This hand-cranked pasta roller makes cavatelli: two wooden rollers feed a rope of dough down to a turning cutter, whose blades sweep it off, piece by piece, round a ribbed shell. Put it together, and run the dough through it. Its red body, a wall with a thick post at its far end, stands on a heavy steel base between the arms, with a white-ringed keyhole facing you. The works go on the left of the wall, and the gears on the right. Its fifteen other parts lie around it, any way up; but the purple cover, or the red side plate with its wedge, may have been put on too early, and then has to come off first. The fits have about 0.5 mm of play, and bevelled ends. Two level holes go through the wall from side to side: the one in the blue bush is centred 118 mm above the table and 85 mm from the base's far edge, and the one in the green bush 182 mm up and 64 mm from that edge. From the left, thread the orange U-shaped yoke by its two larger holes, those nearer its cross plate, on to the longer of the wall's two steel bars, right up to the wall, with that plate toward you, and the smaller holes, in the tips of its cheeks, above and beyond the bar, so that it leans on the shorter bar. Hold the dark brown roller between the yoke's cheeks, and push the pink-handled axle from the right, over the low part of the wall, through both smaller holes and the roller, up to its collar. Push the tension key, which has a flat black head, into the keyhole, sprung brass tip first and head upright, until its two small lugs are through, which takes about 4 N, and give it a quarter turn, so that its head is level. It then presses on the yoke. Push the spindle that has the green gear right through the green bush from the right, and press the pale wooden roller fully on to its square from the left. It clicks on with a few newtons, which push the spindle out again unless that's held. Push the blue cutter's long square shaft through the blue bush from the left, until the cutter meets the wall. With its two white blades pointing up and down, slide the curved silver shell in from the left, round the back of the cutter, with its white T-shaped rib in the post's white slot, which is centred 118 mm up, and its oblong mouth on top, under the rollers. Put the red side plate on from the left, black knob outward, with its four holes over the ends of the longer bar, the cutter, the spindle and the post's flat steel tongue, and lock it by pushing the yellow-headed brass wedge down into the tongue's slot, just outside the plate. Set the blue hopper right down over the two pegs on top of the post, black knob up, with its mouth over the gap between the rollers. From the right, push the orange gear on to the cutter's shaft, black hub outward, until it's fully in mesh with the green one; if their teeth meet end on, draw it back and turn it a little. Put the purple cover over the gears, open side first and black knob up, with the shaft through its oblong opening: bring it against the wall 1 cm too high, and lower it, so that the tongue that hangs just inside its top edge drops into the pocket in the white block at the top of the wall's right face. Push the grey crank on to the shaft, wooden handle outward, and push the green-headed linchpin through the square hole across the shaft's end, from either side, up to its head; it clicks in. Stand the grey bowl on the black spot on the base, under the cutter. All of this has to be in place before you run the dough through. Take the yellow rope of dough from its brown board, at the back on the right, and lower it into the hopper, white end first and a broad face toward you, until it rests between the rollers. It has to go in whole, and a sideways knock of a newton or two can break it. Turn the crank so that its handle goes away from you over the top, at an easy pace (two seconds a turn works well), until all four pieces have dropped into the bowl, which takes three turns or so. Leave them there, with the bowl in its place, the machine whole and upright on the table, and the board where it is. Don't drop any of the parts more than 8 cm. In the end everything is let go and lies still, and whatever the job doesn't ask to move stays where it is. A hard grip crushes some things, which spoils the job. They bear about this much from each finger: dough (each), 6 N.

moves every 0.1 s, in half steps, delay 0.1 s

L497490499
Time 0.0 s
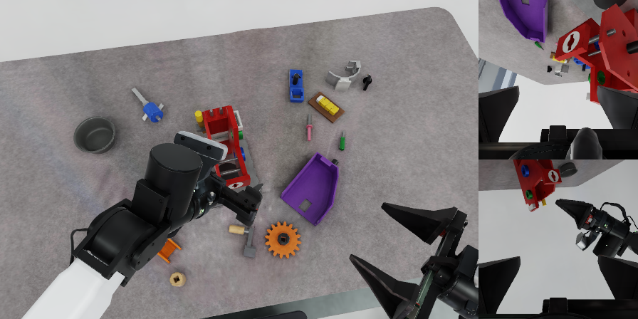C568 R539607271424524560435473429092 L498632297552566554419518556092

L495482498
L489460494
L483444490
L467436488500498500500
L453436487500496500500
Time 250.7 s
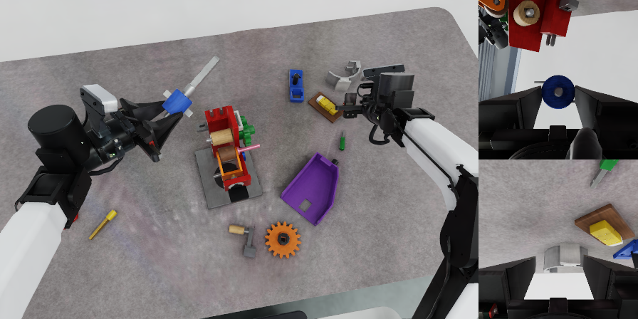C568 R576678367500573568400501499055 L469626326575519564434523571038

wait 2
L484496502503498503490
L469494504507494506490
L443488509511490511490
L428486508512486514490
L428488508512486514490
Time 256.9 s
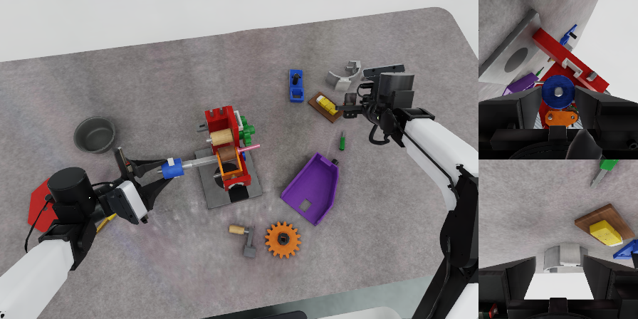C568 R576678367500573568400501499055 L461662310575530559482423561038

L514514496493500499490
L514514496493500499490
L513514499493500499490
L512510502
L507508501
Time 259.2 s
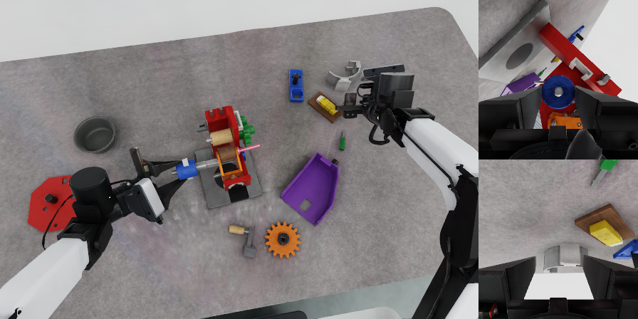C568 R576678367500573568400501499055 L467664311574533559480427566038

L510498502
L510498502
L505498502
hold
hold
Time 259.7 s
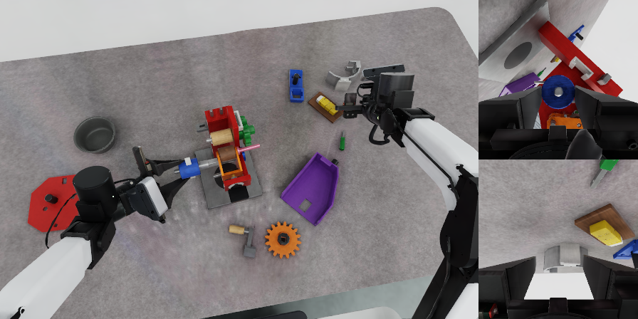C568 R576678367500573568400501499055 L468664311573533559480427566038

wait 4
L507498501
L512498502
L519498503
L522500506
L523500508
L522500506
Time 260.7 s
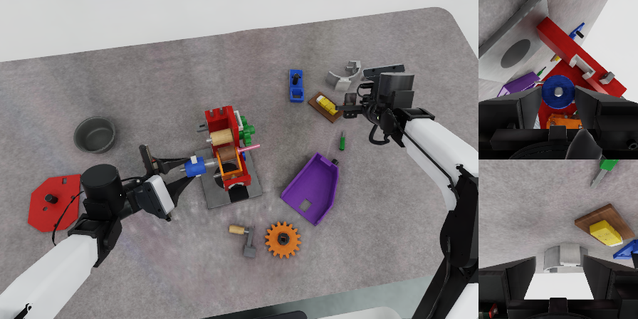C568 R576678367500573568400501499055 L473664312574533559481427565038

L514500503
L512500504
L512500504
L515500505
L510500502
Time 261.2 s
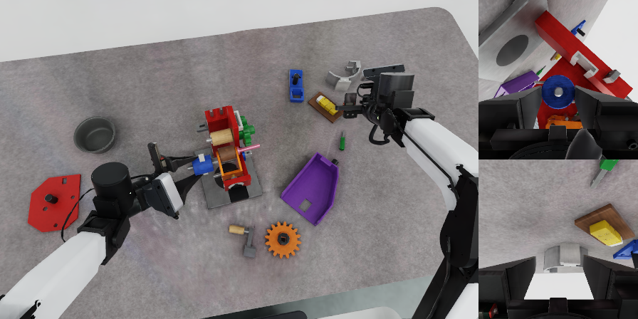C568 R576678367500573568400501499055 L476664313574533559481427566038

L510500502
L512500504
L508500503
hold
hold
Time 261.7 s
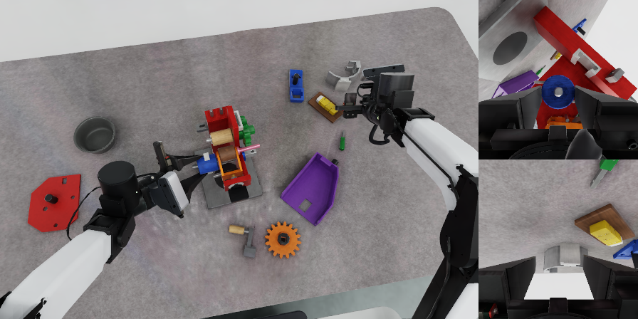C568 R576678367500573568400501499055 L478664314574533559481427566038

hold
L507500501
L512500504
L518500506
L520500507
L513500505
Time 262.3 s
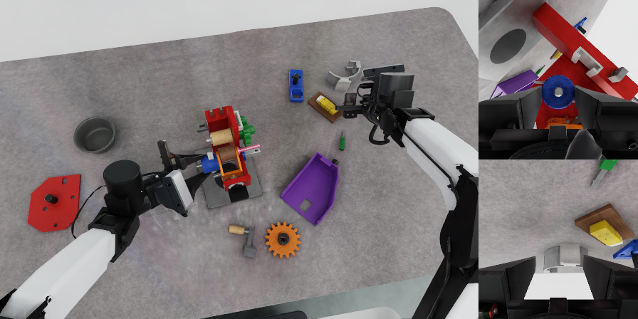C568 R576678367500573568400501499055 L481664315574533559481427566038

L510500504
L512500504
L513500505
L512500504
L510500504
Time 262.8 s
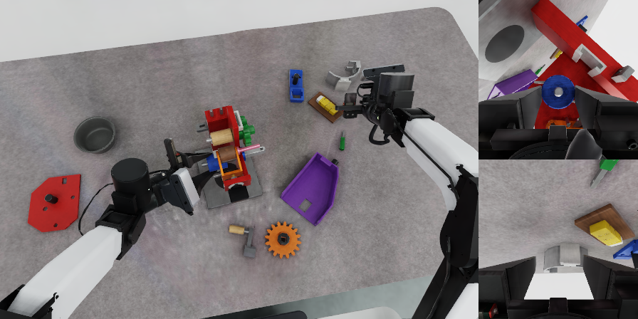C568 R576678367500573568400501499055 L483664316574533559480427566038

L510500504
L510498504
L510498504
L510498504
L510498504
L510498504
L510496504
L510496502
hold
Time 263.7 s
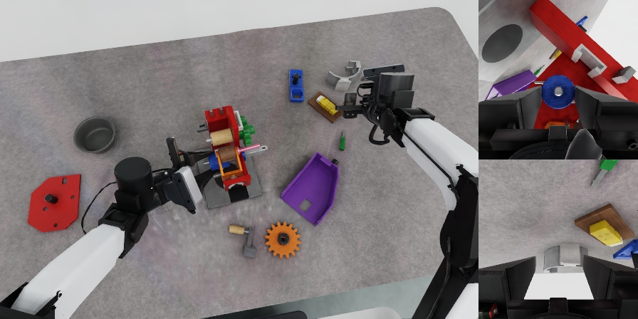C568 R576678367500573568400501499055 L484664316573533559480427566038

hold
L508500499499500498490
L515500500
L510498502
L510498502498498501490
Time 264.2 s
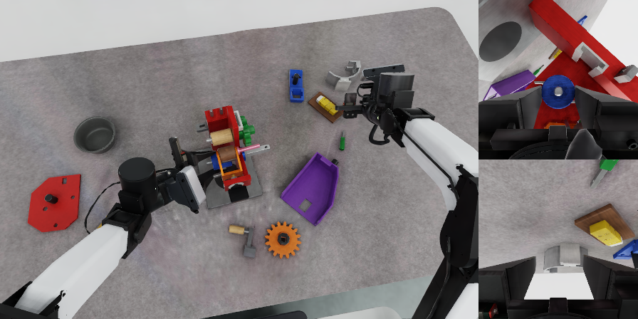C568 R576678367500573568400501499055 L486664317573533560479427565038

L513498501
L512498502
L510498502
L510498502
L507500501
